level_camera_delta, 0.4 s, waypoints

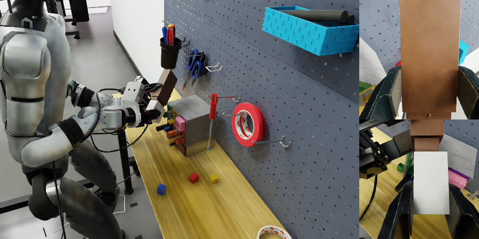R -74 439 710, 57 35 75, 82 -21 -53, 27. L -49 400 773, 90 -41 -13, -43 -84 -33, 51. Camera 605, 0 55 84, 100 0 0

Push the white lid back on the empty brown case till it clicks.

R501482514506497495488 L497508487501506503488
